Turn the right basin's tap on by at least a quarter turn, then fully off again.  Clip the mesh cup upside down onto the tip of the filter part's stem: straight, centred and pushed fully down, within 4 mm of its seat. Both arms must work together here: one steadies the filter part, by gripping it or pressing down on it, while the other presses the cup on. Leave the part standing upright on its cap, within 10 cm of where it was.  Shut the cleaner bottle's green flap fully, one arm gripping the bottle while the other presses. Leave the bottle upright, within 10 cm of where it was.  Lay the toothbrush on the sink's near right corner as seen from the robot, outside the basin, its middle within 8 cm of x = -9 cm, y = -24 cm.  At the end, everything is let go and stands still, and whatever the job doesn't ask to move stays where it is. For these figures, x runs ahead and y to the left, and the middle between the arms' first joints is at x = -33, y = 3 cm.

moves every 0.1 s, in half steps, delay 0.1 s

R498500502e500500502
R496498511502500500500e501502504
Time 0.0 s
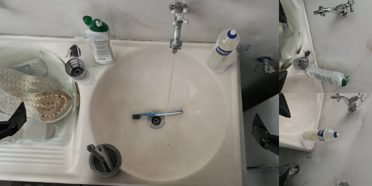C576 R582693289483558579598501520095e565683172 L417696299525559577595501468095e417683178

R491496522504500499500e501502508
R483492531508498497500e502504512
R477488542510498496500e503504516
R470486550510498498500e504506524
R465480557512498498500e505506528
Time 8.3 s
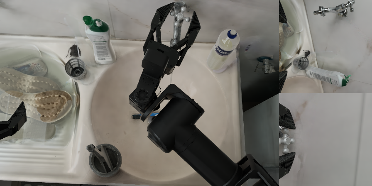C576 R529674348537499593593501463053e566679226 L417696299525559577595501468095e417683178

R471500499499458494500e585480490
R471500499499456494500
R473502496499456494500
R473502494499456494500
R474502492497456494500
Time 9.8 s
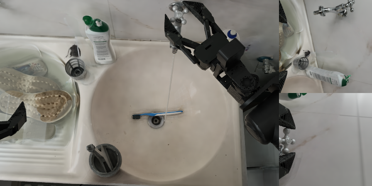C576 R520675346437505577576487563053e605657223 L417696299525559577595501468095e417683178

R479504485497458494500
R479504483497460494500
R479504483499460494500
R479504483499458494500
R479502485499460496500
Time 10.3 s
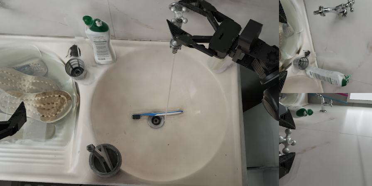C576 R519675344415510551549485586053e603654230 L417696299525559577595501468095e417683178

R479502485499464496500
R479504485497470496500
R480504487499474496500
R480502487500480498500
R482502487500484498500
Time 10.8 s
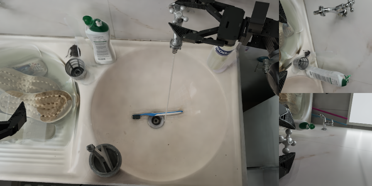C576 R518675343406513531529485595053e597653239 L417696299525559577595501468095e417683178

R484504487500490498500
R484502488500494500500
R486502488
R486502488
R486502488
R486504488
R486504488
R486502488
R486502488
R486504488
R487502496500498500500
R491500506500502502500
R494500513500510502500
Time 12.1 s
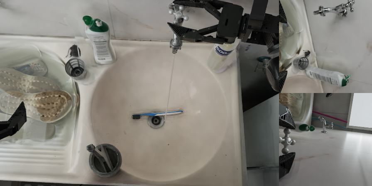C576 R517675343405513529527485595053e596653240 L417696299525559577595501468095e417683178

R502498522500518502500
R509498519500526502500
R517498515501532504500
R522498512501536506500
R522498511501538506500
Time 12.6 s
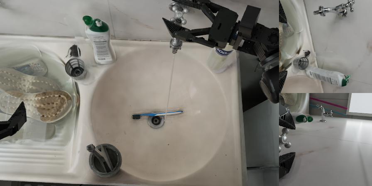C576 R516675346414510549548486587053e599655234 L417696299525559577595501468095e417683178

R522498511501540504500
R522498509501538504500
R524498508503538506500
R522498509503538506500
R522500509501540504500
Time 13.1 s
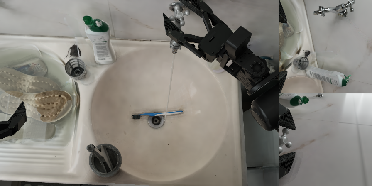C576 R519674348435505576575488565052e603658225 L417696299525559577595501468095e417683178

R523500506501540504500
R523498506501538504500
R521498507501538506500
R523498506503540506500
R523498506503540506500
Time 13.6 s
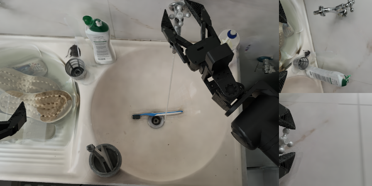C576 R522674349464502593593492536052e599664222 L417696299525559577595501468095e417683178

R523500506501540504500
R523500504501540504500
R523500504503540506500
R525500502503540506500
R525500502501540506500
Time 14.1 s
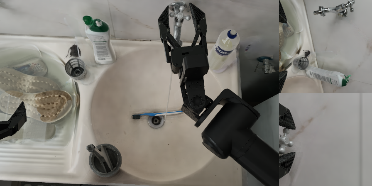C576 R525674349497499600600496503052e588672223 L417696299525559577595501468095e417683178

R524500500501540506500
R526500500501542504500
R526500498501542504500
R526500498503542506500
R526502496503542506500
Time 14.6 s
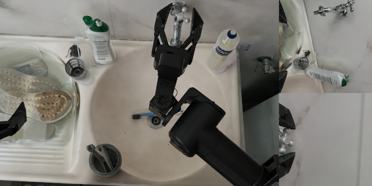C576 R528674348530499595595501470053e572678226 L417696299525559577595501468095e417683178

R526502496501540504500
R525502494501536504500
R524502496501530504500
R524502498501526504500
R524500498500522502500
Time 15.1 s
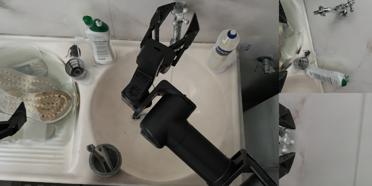C576 R530674347553500585584505447053e557679230 L417696299525559577595501468095e417683178

R524500498500518502500
R522500500500512500500
R522500500500508500500
R520500501
R520500501
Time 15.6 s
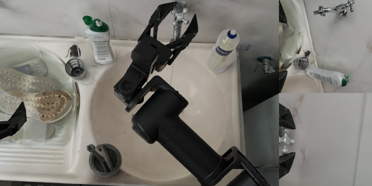C576 R531674347558500581581506442053e553678231 L417696299525559577595501468095e417683178

R520500499
R520500499
R520500499
R520500499
R510500500500502500515
R500500500500500500515
R498500500500500500512
R496500501500500500505
R486500476498484498500
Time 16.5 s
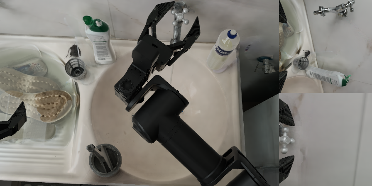C576 R531675347559500581581506442067e556679230 L417696299525559577595501468095e416683178

R474498454493468497500
R472504440491462495500
R473504438491462495500 Le487494496
R476506441491462495500 L512520510504506497500e491492485
R479506447493462495500e576496443 L519542517506512497500
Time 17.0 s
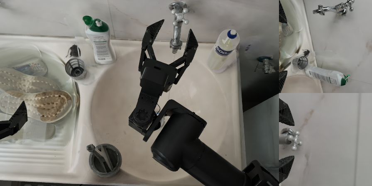C576 R523674334530505595596501470067e571680220 L418696300527557578594502466095e416682177

R485510456493462495500e577488449 L530562521505516493500
R492514463493464497500 L534566523505518493500
R503506479497480496500 L522546512501510496500e481490493
R501506480497480496500 L522544512501510496500e471488497
R488508474493466497500 L528550522505516495500
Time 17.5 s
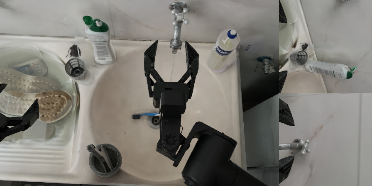C576 R518677326501510600600498499067e588676212 L424708306538552576589501455095e414681175

R501504482495478497500 L520544513503510493500
R503502483497480496500 L521538517505510495500
R486506474495468497500 L531546527507514495500e473498523
R501504484497480496500 L521538519503510495500e470494517
R501504484497480496500 L519538517503510495500
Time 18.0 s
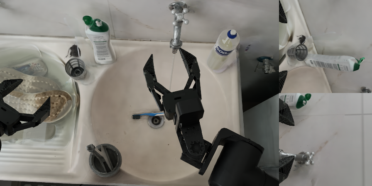C576 R516679321479514597597495522067e601667208 L430720310549548573583500445095e411681179

R488506474495468497500 L527546526507514493500
R501504484497480496500 L519536519503510495500
R501504484497478494500 L516534524505508495500
R485506472495466497500 L525542530509514494500
R502502486497480496500 L517538519503508495500e488502536
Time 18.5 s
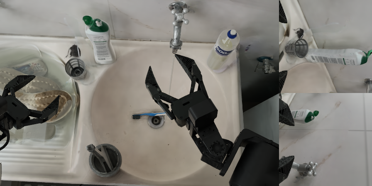C576 R512680314454519587588495548067e610658206 L437731315560542569576500435095e409682186

R502504486497480496500 L516534524505508495500e491502542
R490506475495468497500 L525544528507514495500
R502504489497480496500 L518536521503508495500
R500504490497480494500 L503506516
R488506476495468497500 L497494509
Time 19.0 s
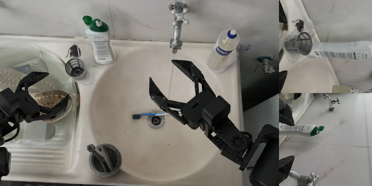C576 R510682309437523574575496566067e616650206 L441739318566538565570500429095e409684196

R494506475497464494500 L497496507
R496508474495464495500 L497496505
R492506475495464495500 L497494505
R490506475495464495500 L499496504
R487506470495462495500
